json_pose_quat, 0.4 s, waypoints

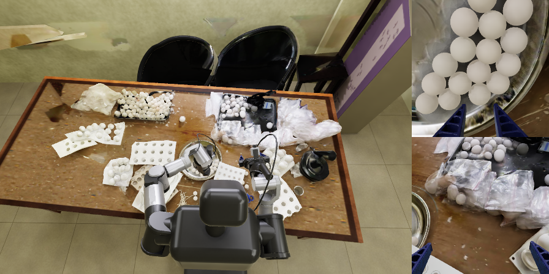R 442 -212 232, 82 13 -56, 17 -99 2, 103. L 392 74 46, 1 -1 -100, -65 -76 0, 30. Camera -90 9 1426, 48 3 -88, 1 -100 -2
{"right": {"position": [0.442, -0.212, 0.232], "rotation": [0.032, -0.880, -0.078, -0.467], "gripper": 0.103}, "left": {"position": [0.392, 0.074, 0.046], "rotation": [0.003, 0.939, -0.343, 0.004], "gripper": 0.030}}

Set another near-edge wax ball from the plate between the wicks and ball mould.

{"left": {"position": [0.391, 0.076, 0.023], "rotation": [0.001, 0.939, -0.343, 0.003]}}
